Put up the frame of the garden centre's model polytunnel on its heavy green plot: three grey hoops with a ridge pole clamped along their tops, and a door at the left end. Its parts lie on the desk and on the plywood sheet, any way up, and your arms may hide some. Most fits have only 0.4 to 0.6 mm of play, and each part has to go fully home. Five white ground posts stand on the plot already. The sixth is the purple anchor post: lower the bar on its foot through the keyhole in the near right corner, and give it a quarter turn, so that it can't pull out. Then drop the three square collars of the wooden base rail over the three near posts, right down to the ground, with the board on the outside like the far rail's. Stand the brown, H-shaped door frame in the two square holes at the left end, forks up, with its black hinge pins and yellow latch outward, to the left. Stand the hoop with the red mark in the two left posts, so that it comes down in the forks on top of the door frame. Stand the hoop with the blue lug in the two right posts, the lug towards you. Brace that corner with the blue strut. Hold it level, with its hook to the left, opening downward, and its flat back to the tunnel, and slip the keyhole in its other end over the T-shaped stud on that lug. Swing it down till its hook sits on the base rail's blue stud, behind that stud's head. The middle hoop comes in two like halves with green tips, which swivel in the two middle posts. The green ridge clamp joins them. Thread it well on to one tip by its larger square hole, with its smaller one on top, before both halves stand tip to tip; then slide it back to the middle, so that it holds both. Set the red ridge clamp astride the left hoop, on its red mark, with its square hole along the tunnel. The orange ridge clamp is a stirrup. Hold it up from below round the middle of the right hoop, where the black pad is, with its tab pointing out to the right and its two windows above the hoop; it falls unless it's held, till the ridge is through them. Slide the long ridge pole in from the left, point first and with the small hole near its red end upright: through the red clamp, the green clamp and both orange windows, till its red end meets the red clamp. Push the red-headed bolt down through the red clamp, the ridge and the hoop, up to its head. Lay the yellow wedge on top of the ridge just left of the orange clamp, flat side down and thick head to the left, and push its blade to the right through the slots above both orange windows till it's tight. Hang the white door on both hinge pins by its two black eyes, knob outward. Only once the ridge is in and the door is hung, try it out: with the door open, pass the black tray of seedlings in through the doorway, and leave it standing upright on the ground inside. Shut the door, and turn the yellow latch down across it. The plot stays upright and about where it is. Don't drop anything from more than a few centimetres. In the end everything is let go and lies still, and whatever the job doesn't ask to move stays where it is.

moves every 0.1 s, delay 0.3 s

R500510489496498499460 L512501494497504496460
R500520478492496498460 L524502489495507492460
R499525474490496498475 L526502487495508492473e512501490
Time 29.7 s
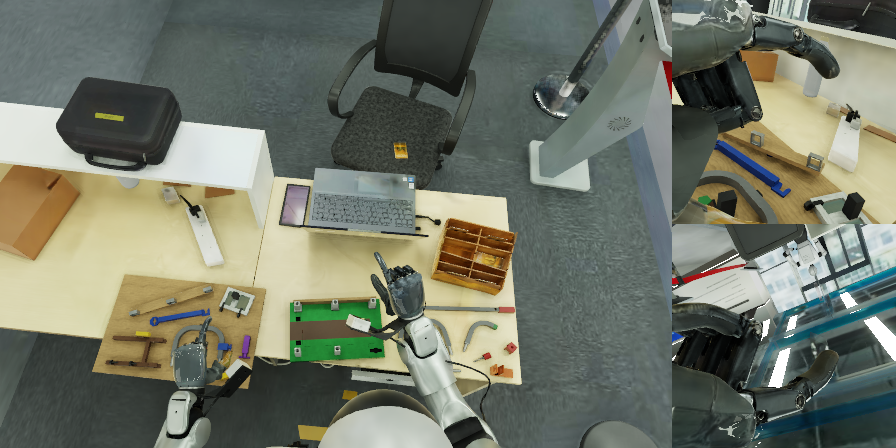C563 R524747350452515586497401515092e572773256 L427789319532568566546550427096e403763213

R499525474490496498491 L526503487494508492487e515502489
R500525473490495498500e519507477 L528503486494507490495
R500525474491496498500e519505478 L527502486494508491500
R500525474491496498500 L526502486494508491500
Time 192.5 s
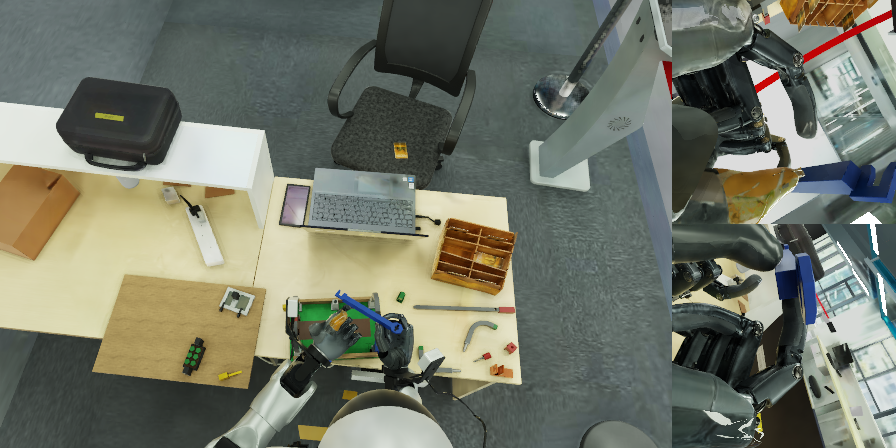C563 R527753320434439543554501584014e565777227 L507760329551415515437451440024e440774247

L495506499
L495507499
L497505499
L498503500
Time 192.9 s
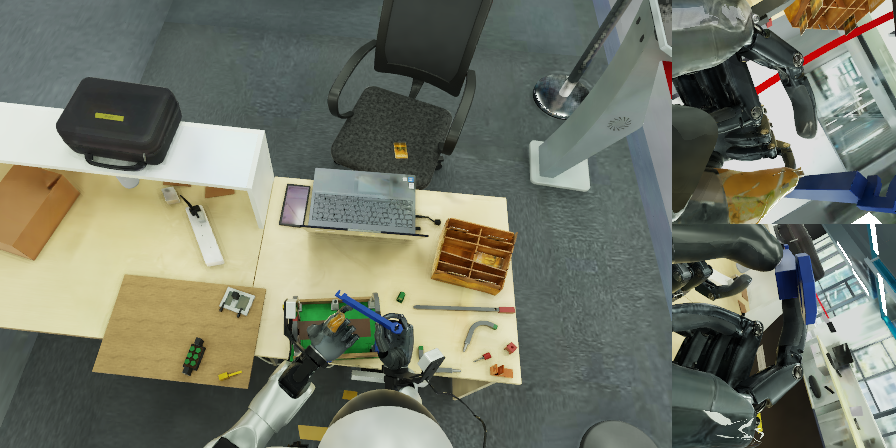C563 R527753320434439543554501584014e565777227 L506762329551415515437451440024e439774246

L499502500
hold
hold
hold
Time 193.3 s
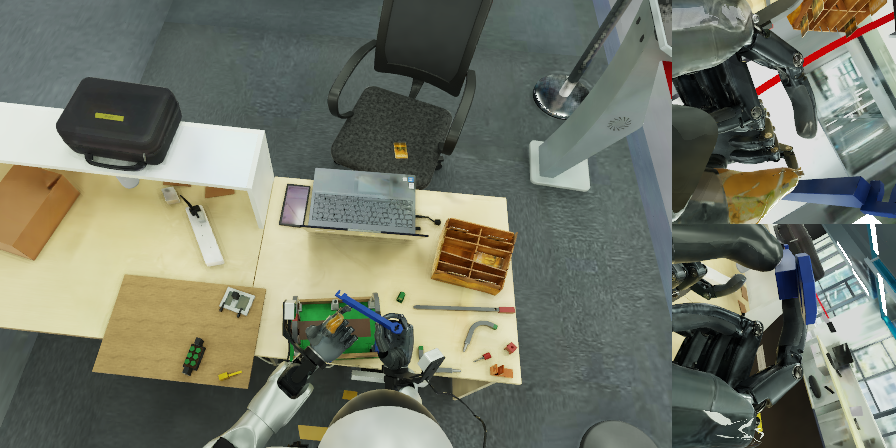C563 R527753320434439543554501584014e565777227 L505764329551415516437451440024e439774246

hold
R510501497495498502491 L486499493497502504514
R519502493491496503491 L473497486495504508514
R523504490489496503491 L466499483495504510507
R520506490489496503491 L467505482495504511500e471499472
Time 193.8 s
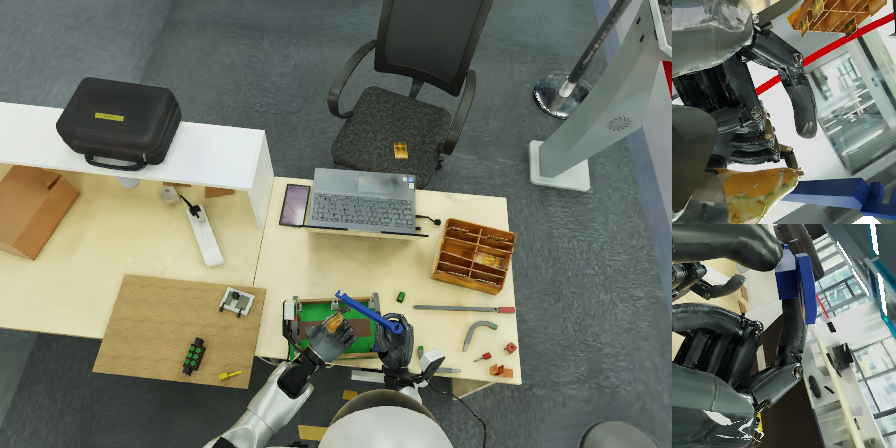C563 R527753320434439543553502585014e566777226 L505763328552416516437450441027e437774245

R518507490489495503491 L467510482495504511500e476497471
R517507490489495503491e521499484 L469513482494503510500
R514509490489496503491e519499486 L471515484494504510500
R510511491489495503491 L471518484494504510500
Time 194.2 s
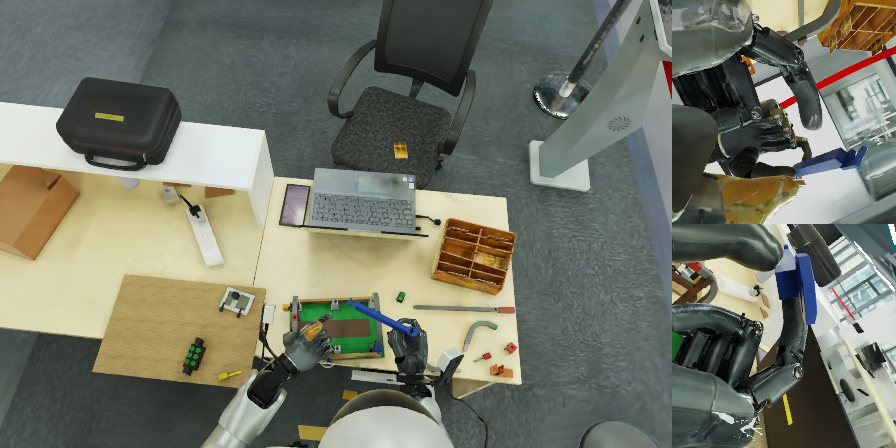C563 R536754317434442548547518586014e572777219 L492763322563425518441438448035e425774236

R508512491489495504491 L471519485495504510500
R507513492489495504491 L473522485495504509500
R505514492489495503491 L474524486496503509500e477489487
R505514492489496503491 L475524485496503508500e479489488
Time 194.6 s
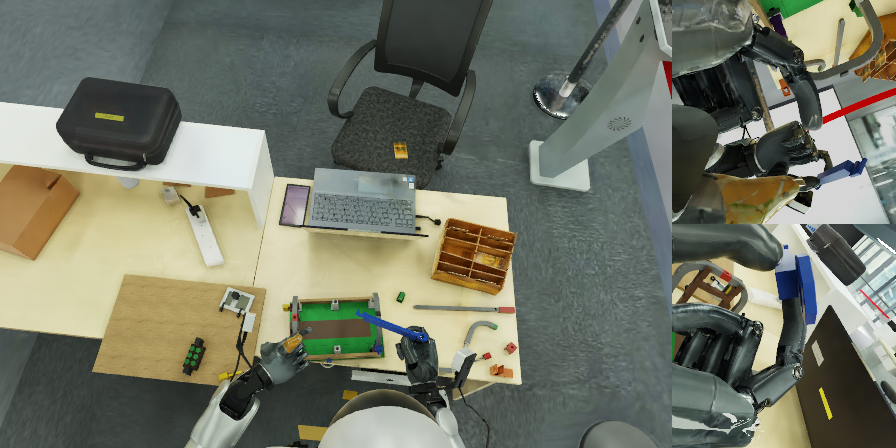C563 R541758314434447552540534585014e579777213 L480768316574435520448427456035e413771229

R503516492489496503491e499496487 L476526486495503508500
R500518492489495503491e497496488 L477528487495503508500
R499517493489495504491 L478528488496503507500
R496522492486494505491 L487517493498502504500
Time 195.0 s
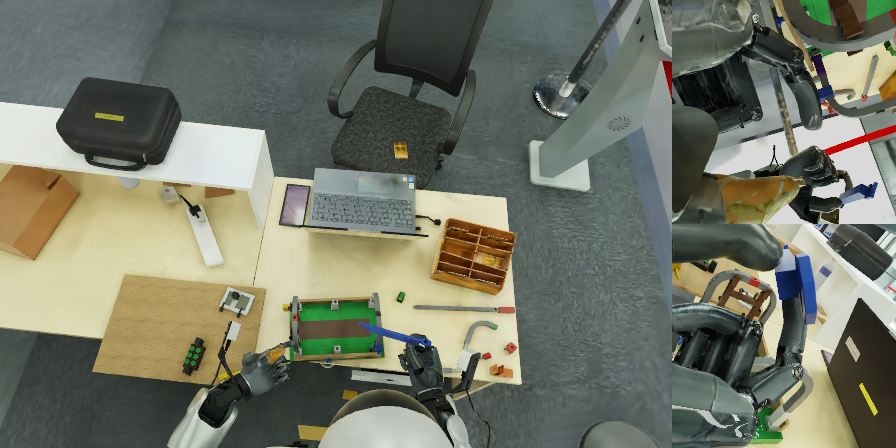C563 R543763311432452556532550581014e582776209 L470777311581445520455419463035e404767225

R494528491484493505491 L496505498
R490531491484493505491
R487533492484494504491e491499496
R491522495490496503491e490499496
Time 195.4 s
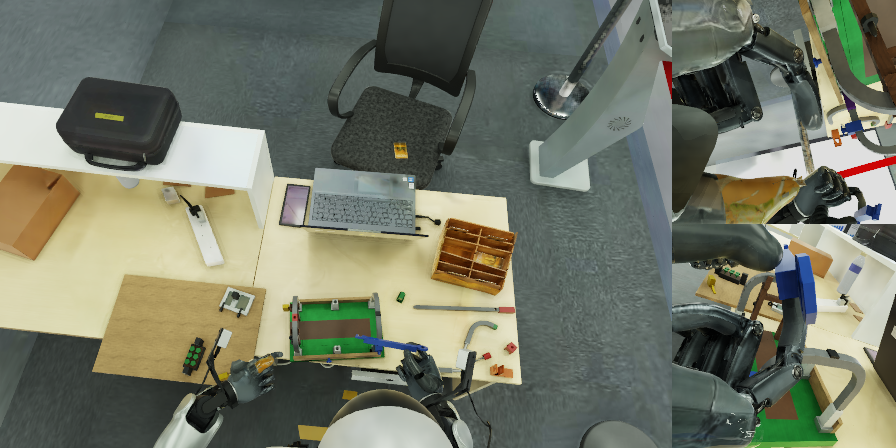C563 R542771308430458558521566572014e581775206 L463786307586452519460414468035e399764223

R489521496491496503491
R484528495488495504491 Le495498503
R485525495490495503491 Le495498503
R483523496491496503491
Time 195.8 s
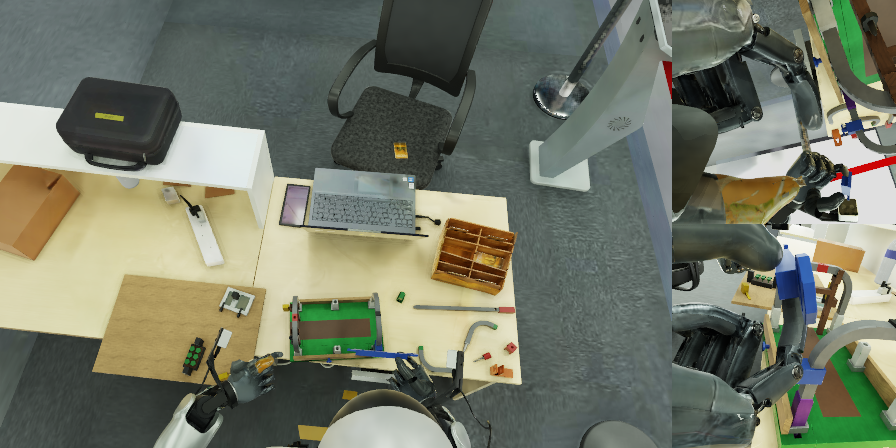C563 R538782306428465560512579560014e580774205 L463786307586452519460414468035e398764223

R480525497491496503491
R479524498492496503491
R485518499494497502491
R488513503495498502491
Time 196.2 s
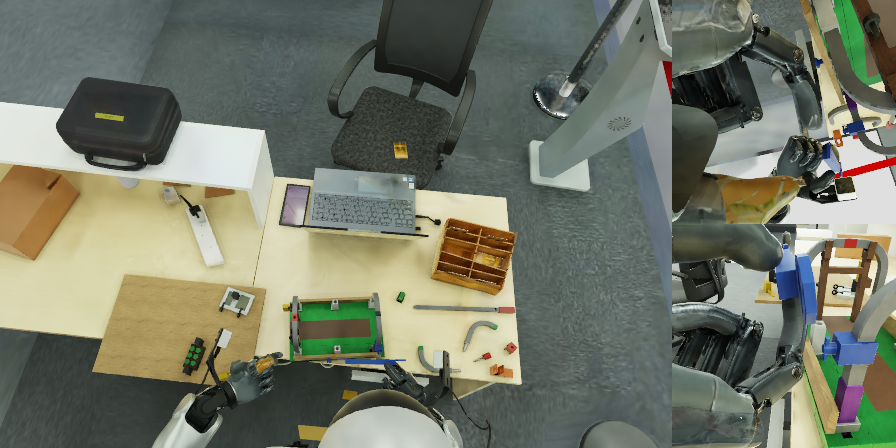C563 R531793304426471560504588548014e578775206 L463786307586453519460414468035e397763224

R490511506496498502491e502504514
R491509507497498501491e504504515
R493508506
R494506505498499500491
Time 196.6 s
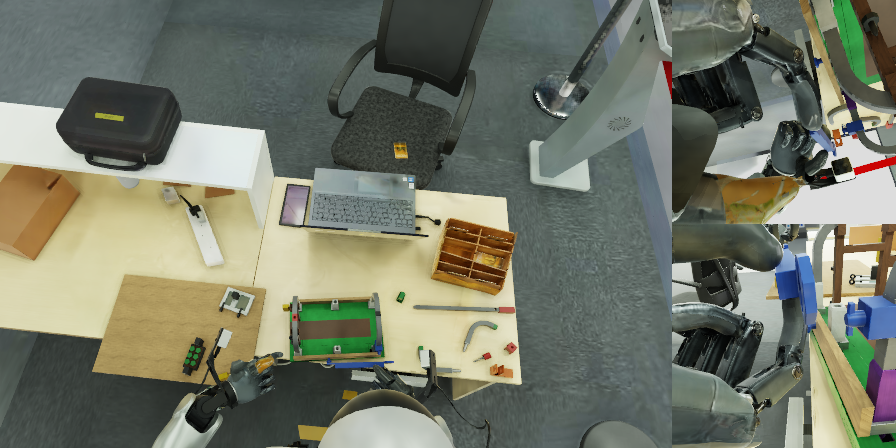C563 R525800304424474560499592540014e575776210 L463786307586453519460414468035e397763224

R495505503
R496504503499499501491
R495504502e504502508
R496503503499499501491e505502508
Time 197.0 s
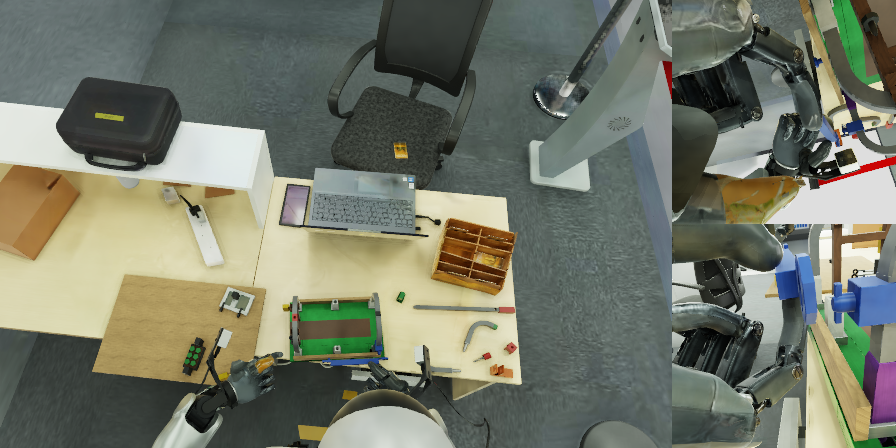C563 R523803307423475559499593537014e575777214 L463786307586453519460414468035e397763224

R497504502
R497503502499499500491
R498502500
hold
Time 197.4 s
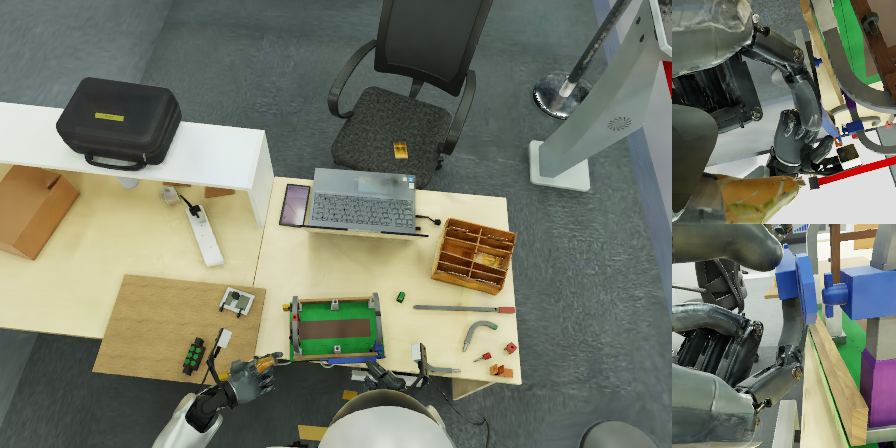C563 R522804308423475559497593536014e576777217 L463786307586453519460414468035e397763224

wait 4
R500501500499501499491
R500501501498501497491
R500500500
hold
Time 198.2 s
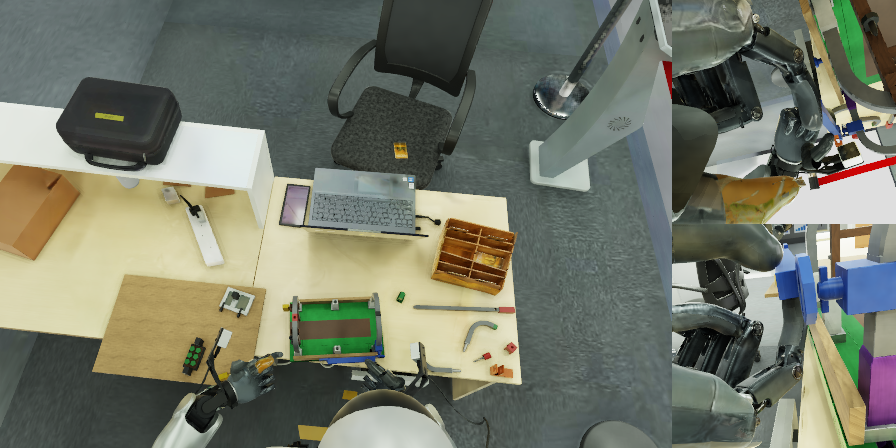C563 R521805308423476559497594535013e576778218 L463786307586453519460414468035e397763224

hold
hold
R500500503
R500500505
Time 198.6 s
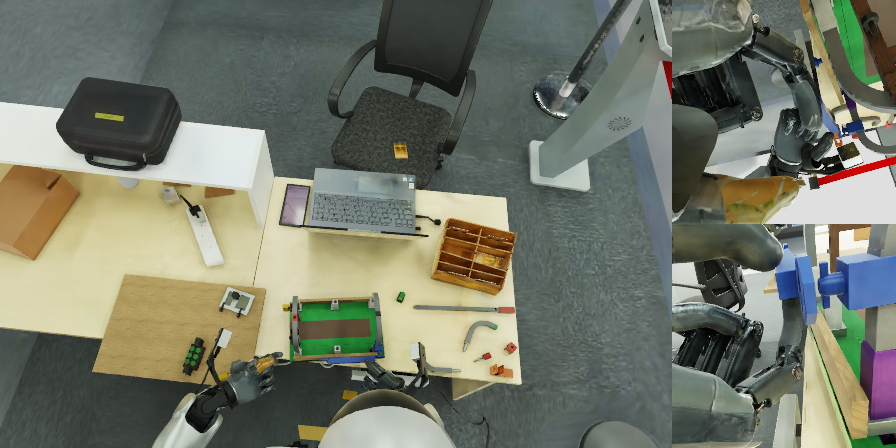C563 R521806308423478560499594533013e575778218 L463786307586453519460414468035e397763224

R500499506
R501499506
R501500506
R500500506
R500500504
hold
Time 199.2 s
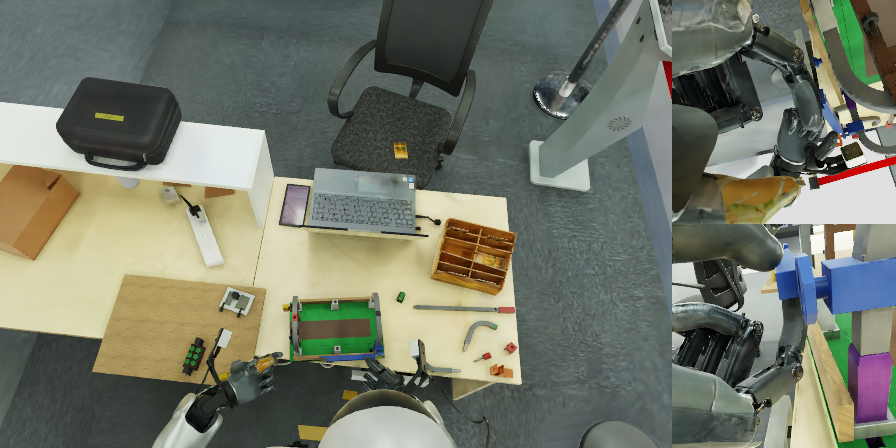C563 R521805310423479560500594533013e575778219 L463786307586453519460414468035e397763224

hold
hold
hold
hold
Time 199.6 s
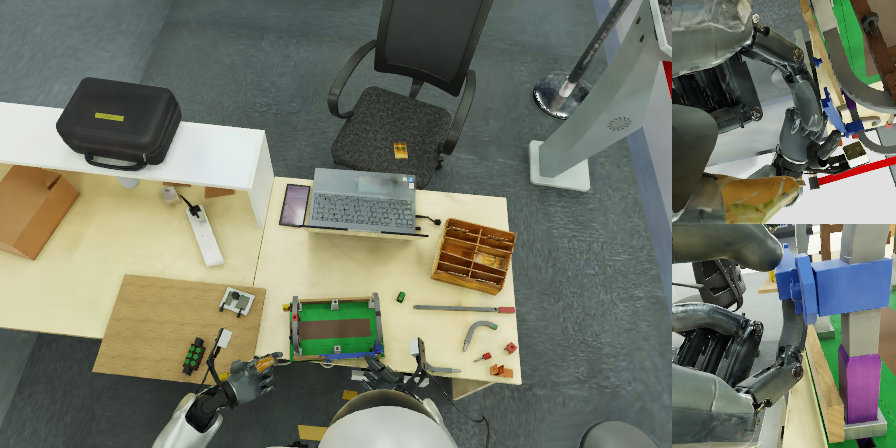C563 R521805311423479560500594533013e575778220 L463786307586453519460414468035e397763224

hold
R500502500500499496508
R500504500499498491500
R500503500499499489500
R501503501500500489500
R501503501501500489500
R502503501501500489500
R502502500500500493500
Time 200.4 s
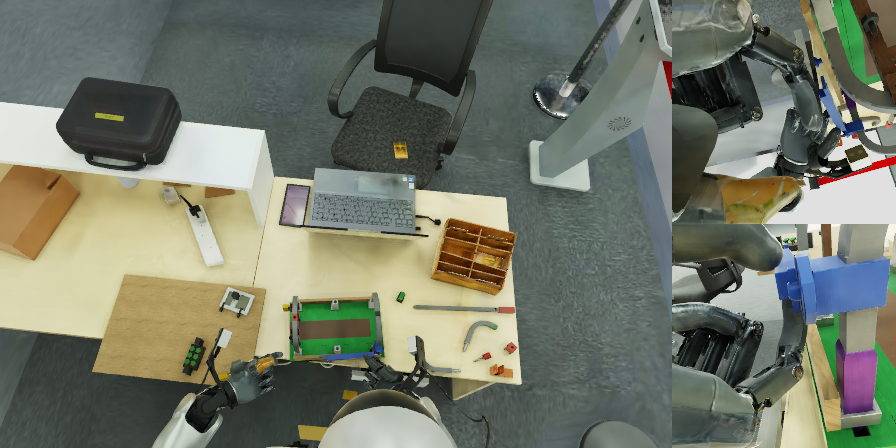C563 R521807311420489559510594532013e576778222 L463786307586453519460414468035e397763224

Re495500498
hold
hold
hold
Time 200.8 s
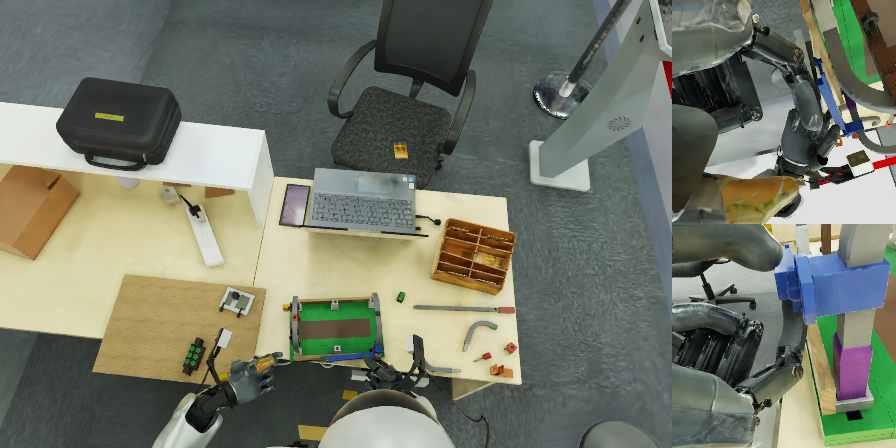C563 R521808311419498559521592533013e575778223 L463786307586453519460414468035e397763224

hold
hold
R501500500500499499500
hold
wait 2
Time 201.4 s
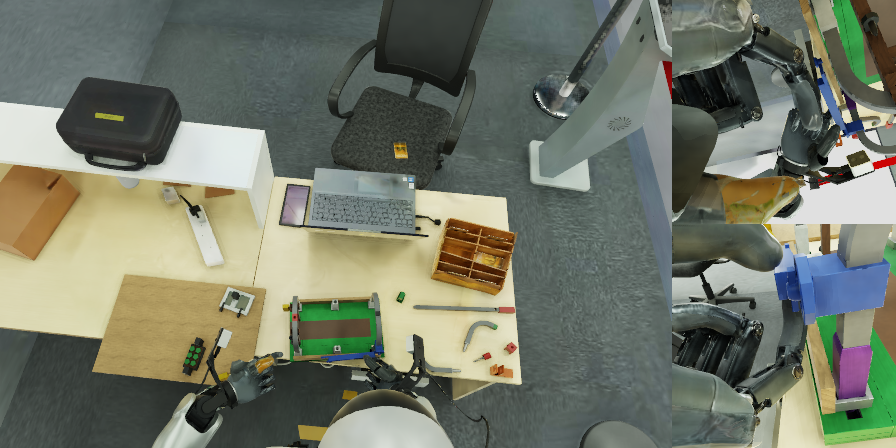C563 R521808311419498559522592533013e575778222 L463786307586453519460414468035e397763224

hold
R500501501500499497500
R501502501500499494500
R500500500500500500500
R500500500500500500500
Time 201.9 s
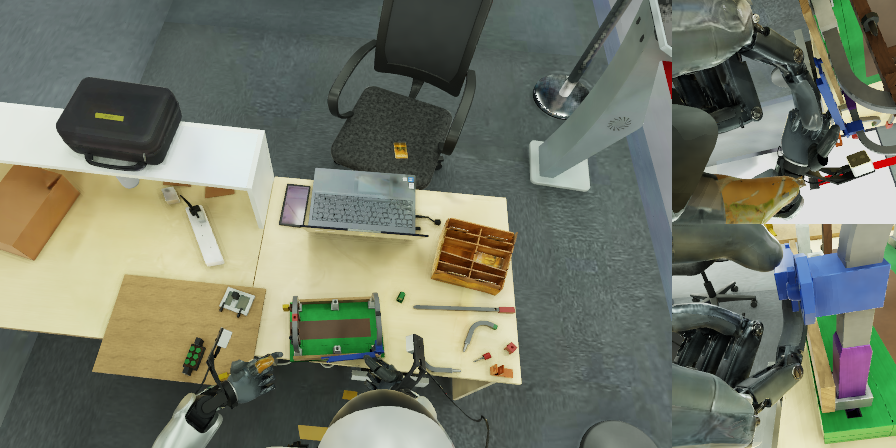C563 R521808311418499558522592533013e575778222 L463786307586453519460414468035e397763224

hold
hold
hold
hold
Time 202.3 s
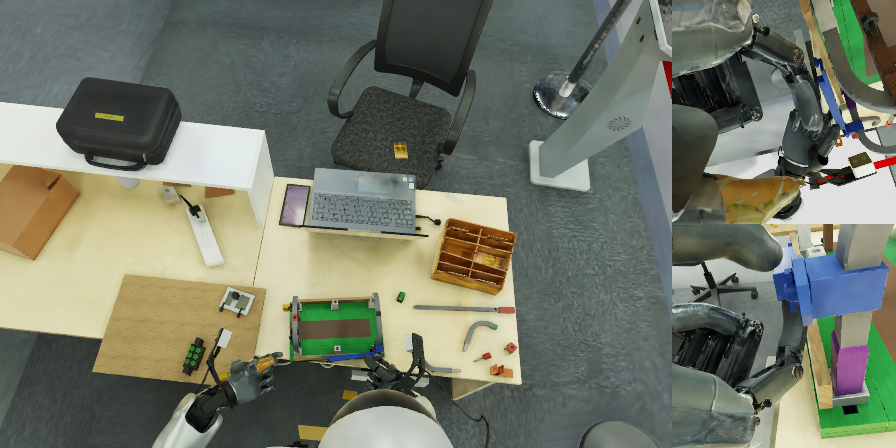C563 R521808311418502557525591533013e574778222 L463786307586453519460414468035e397763224

R500500499499498502500
R500499499498497504500
R501499500498498503500
hold
hold
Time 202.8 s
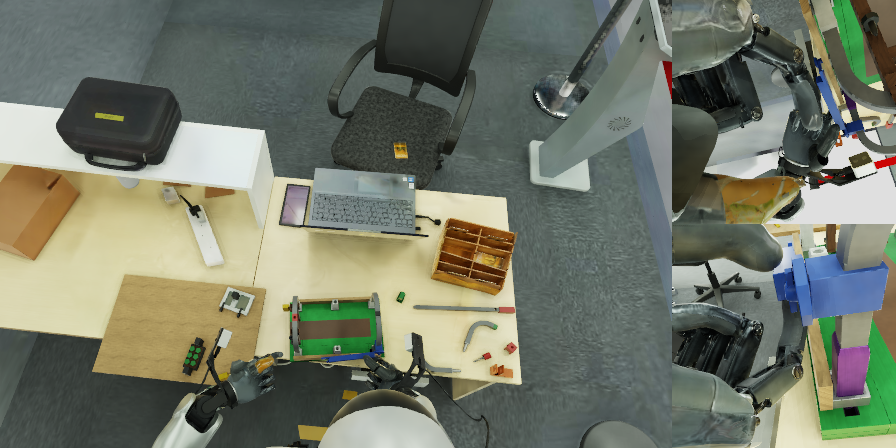C563 R521808311417501555523592533013e574778223 L463786307586453519460414468035e397763224

hold
hold
hold
hold
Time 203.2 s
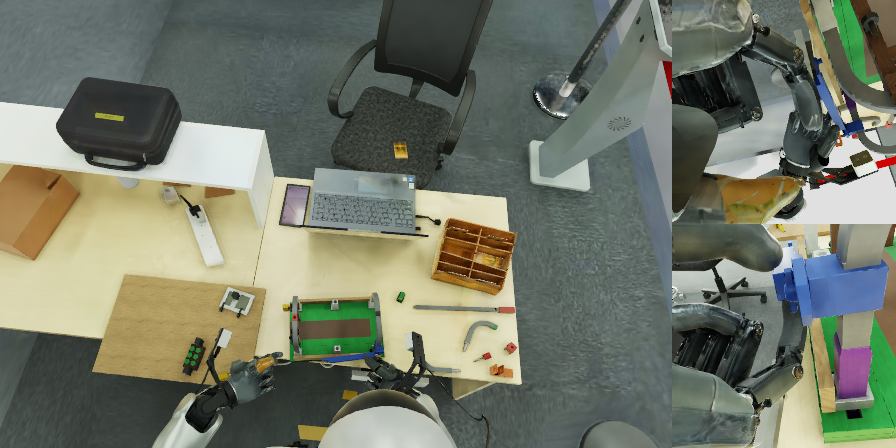C563 R521808311416501554521592532013e575778223 L463786307586453519460414468035e397763224

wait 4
R501501501499501497500
R501502501498502493500
R501502500499501492500
R500500500500500500500
R500500500500500500500
R501500499
hold
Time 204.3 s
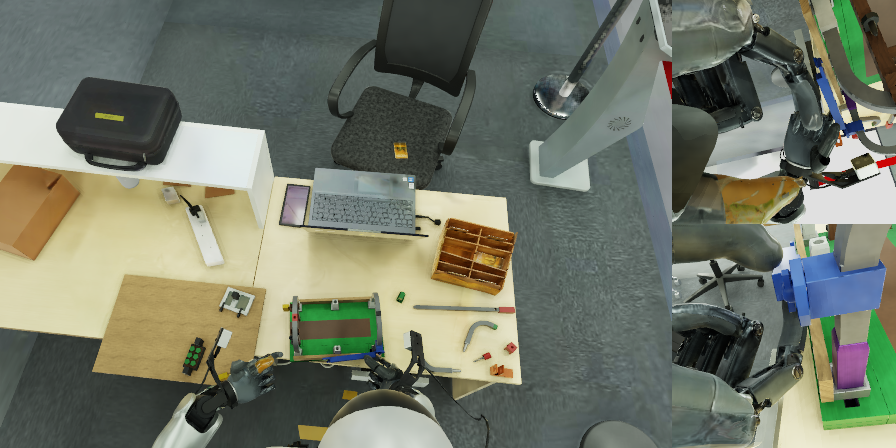C563 R522808311417508555529591531013e572778222 L463786307586453519460414468035e397763224

hold
hold
hold
hold
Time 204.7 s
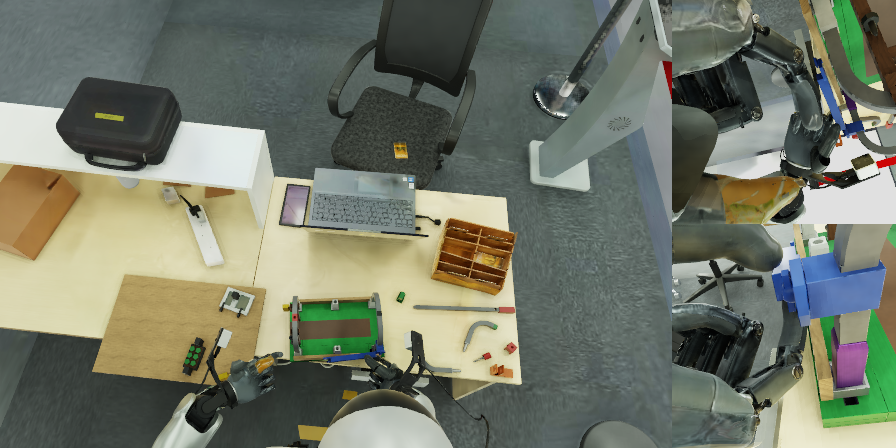C563 R522808311417508555529591530013e571778222 L463786307586453519460414468035e397763224

hold
R498500499499499505500
R497499499499498509500
R500500500499499506500
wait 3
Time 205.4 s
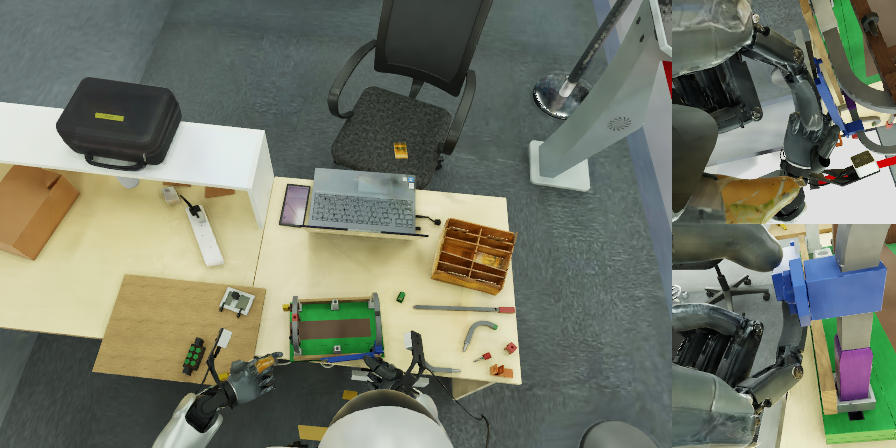C563 R521808311416503554522593530013e572778222 L463786307586453519460414468035e397763224

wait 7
R500501500499501497500
R500501500497503494500
R500500500500500500500
R500500500500500500500
R502501501
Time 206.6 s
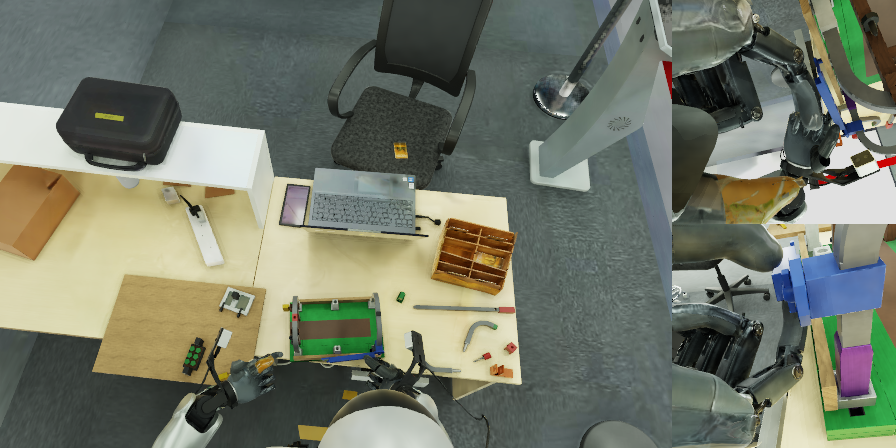C563 R522808311416505555524593529013e572778222 L463786307586453519460414468036e397763224

R500499500
hold
hold
hold
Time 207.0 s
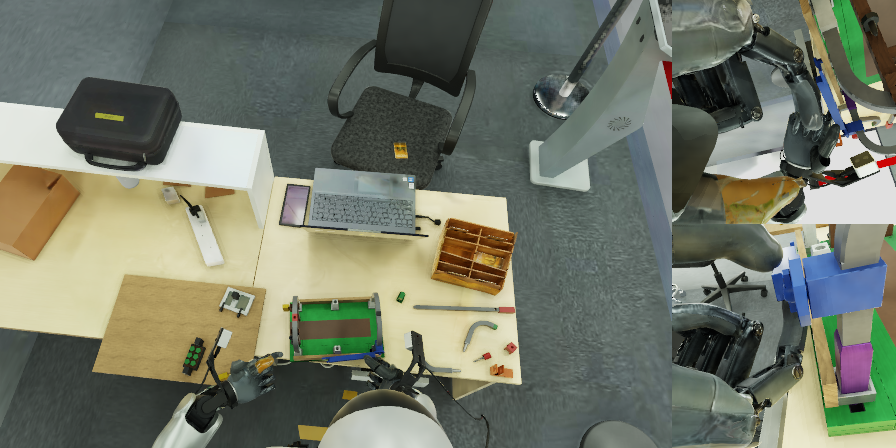C563 R522808311417506555525592528013e571778222 L463786307586453519460414468036e397763224

hold
R499499500501498502500
R499499501501497504500
hold
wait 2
